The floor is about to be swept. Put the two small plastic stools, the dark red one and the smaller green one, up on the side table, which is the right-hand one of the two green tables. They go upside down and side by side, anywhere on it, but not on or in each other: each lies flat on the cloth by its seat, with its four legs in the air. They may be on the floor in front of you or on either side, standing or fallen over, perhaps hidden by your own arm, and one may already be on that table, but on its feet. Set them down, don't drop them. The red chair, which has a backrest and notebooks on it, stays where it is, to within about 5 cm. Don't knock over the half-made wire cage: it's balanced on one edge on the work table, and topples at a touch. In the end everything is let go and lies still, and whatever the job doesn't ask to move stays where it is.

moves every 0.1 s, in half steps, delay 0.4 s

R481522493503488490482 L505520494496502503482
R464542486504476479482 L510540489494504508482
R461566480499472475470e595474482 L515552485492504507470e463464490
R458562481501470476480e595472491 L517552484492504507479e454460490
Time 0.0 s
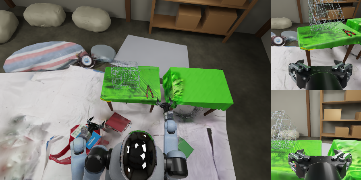C562 R568785383492522597600500508101e572786219 L429792331526558577595501467101e429753184

R458562481501470476471 L519558481489506508470
R458562481501470476480 L518554482492506507480
R460560482503470477470 L515552485492504507471
R460560482504472475479 L515554485492504507479e463482506
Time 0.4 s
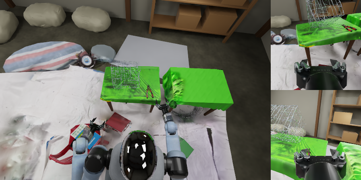C562 R561793380478521595595484525072e582783218 L431799329524562574594505466071e426751184

R459560483502472474470 L516552486492504507470e460482508
R459558483501472476479 L519554481489506508479
R461554484503472477470 L518552482492506507470
R460556482503470477480 L516550486492504507479
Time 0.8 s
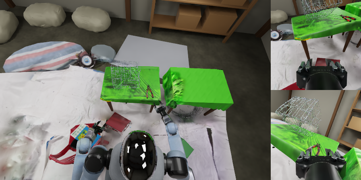C562 R552805377462524590584467544037e593779219 L434810327522567571592509463038e422748184

R462558482504470475491 L515552485492504507491
R463556485504472475500 L515550488492504507500
R459556483503472477500 L514552487492504507500
R462554482503472477500 L515550488494504508500
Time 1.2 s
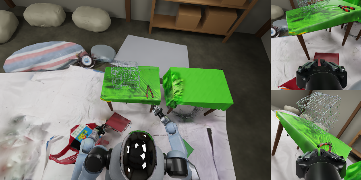C562 R542817372447530579562451561000e600778225 L438821323520574565590512458000e417747186

R464556483503472477500 L516552486492504507500
R462554482504470475500 L518552487492506507500e484512519
R462556482504470475500 L515550488494506508500e484512519
R463554485503472477500 L515552485491504509500
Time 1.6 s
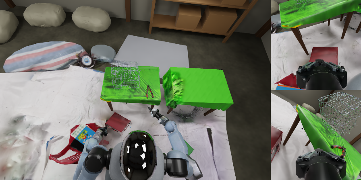C562 R534827369438537570542441569000e603777231 L440830321518577561589514456000e415749188

R461554484503472477500 L515552485491504509500
R459552483503470477500 L515550488494504508500
R457552482503470477500 L515552485492504507500
R460552486506472476500 L516552486492504507500
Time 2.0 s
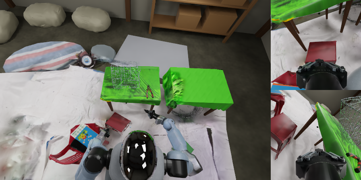C562 R525839365432548555512433573000e604777241 L443842317515582555586517452000e413752192

R458552485506472476500 L515550488492504507500
R457554482503470477500 L516552486492504507500
R459552483503470477500 L514552487494504508500
R461552484503472477500 L515552485492504507500e526528511
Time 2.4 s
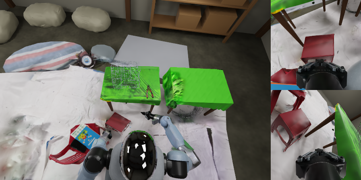C562 R517848361431557544487431571000e603778249 L446851315512585551584519449000e414756195

R476532490502484488500 L509530491495504504500e525520504
R478528491502486488500 L510526494496502503500
R480536490502482483500 L508532493495502504500
R469528491503482486500 L512534490495502504500
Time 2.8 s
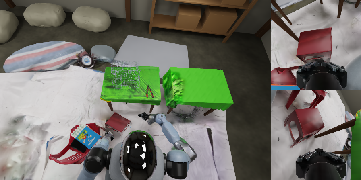C562 R509859358434568531461433563000e599779258 L448861312508589546581521445000e415760198

R487518495502490492500 L505518496
R491516495501492494500 L505514496496500503500e521512499
R491518495500490491500 L502516496496502503500e525514499
R485516494501490494500 L506516497
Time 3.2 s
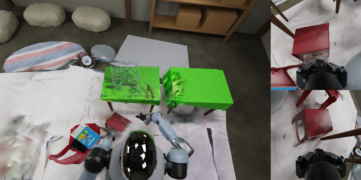C562 R503865355437574524447437556000e596780264 L450867311507590543579522443000e419764199

R488514496501494494500 L499514497498500504500
R494514495501494494500e502494519 L502512496
R492510498500494496500e502492522 L504510497
R496510500500496496500 L504510497499500502500
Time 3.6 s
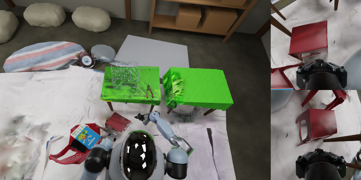C562 R501868355439576521441438553000e594780267 L451869310506591542578521442000e421765199

R498512499500496496500 L503510499e518508500
R493510496500494496500 L503508499497502501500e519508498
R498504499 L501506498
L496502503
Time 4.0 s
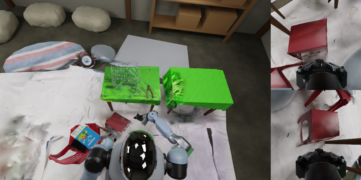C562 R500871354441579519437441550000e593779270 L452871309504591541578522441000e423766199

hold
hold
R487522507 L503522506500498500500
R475544514 L510544512500496500500
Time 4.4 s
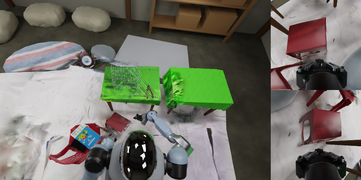C562 R499872353442580518435442549000e591779272 L452872309505592540577522440000e426768200

R469556516500498500500 L511554513
R477558515 L511554514
R476558512498498499500e456494545 L509552518499498502500
R476552508e460492542 L507548517
R487536507 L507532513
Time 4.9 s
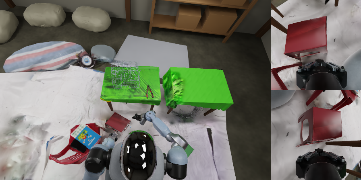C562 R494878356441579518435441548000e586780275 L454879311504592540578522442000e428771202

R491530504 L501526512
R487526504 L503524513
R486524502 L503522511
R492520503e484492521 L503518508
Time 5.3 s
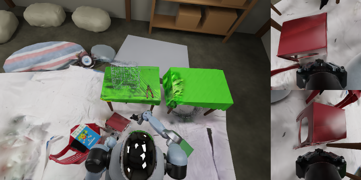C562 R489887358441579517434441547000e577780282 L455888314503592539579522442000e432775207

R495516502e489490521 L501514507e490504515
R498512504 L502512505e486502513
R494506499 L502506505
R495502493 L505502507
